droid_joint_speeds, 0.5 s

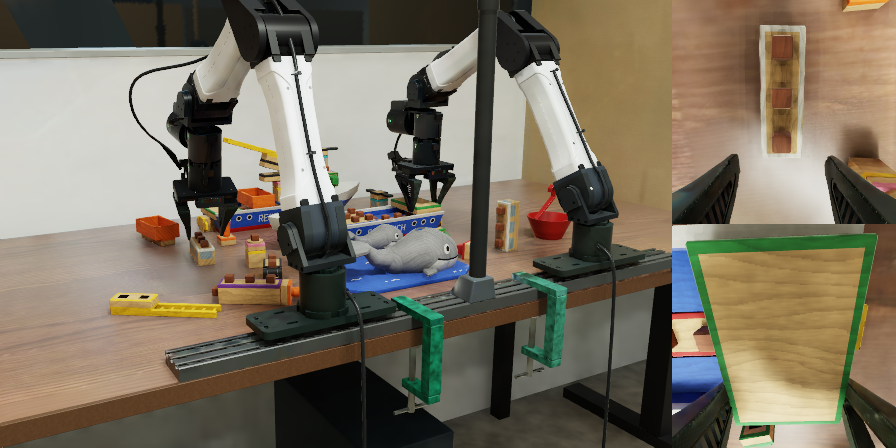R joints 8 120 90 -59 -1 6, 396 -192 61, 2 1 -100, 4 -100 -1, 63. L joints 5 109 73 -39 4 13, 397 284 65, 26 -4 -97, -14 -99 0, 55. Camera -784 651 379, 86 -46 -24, -47 -88 0

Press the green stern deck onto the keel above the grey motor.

[-0.02, 0.03, 0.06, -0.06, -0.01, -0.02, 0.47, 0.00, 0.00, 0.00, 0.00, 0.00, 0.00, 0.42]
